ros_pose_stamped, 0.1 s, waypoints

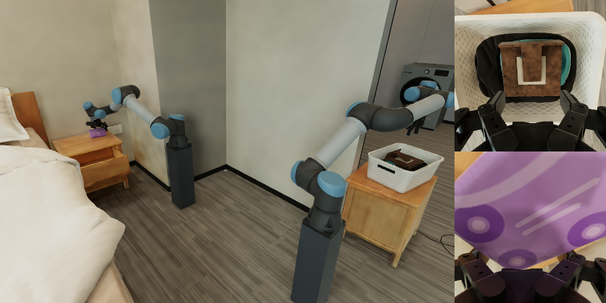R 295 -1410 498, -30 -27 -92, 67 -74 0, 85. L -835 666 768, 0 -1 -100, -98 22 -1, 72. Camera 977 1015 1338, -61 -67 -42, -74 67 0
right_pose: {position: {x: 0.2946, y: -1.4104, z: 0.4977}, orientation: {x: 0.912, y: 0.354, z: -0.192, w: 0.072}}
right_gripper: {position: 0.0847}
left_pose: {position: {x: -0.8352, y: 0.6659, z: 0.7683}, orientation: {x: 0.626, y: -0.780, z: 0.004, w: 0.000}}
left_gripper: {position: 0.0721}

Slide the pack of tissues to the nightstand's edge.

right_pose: {position: {x: 0.2942, y: -1.4107, z: 0.4986}, orientation: {x: 0.913, y: 0.352, z: -0.193, w: 0.072}}
right_gripper: {position: 0.0848}
left_pose: {position: {x: -0.8352, y: 0.6658, z: 0.7688}, orientation: {x: 0.627, y: -0.779, z: 0.002, w: 0.000}}
left_gripper: {position: 0.0722}
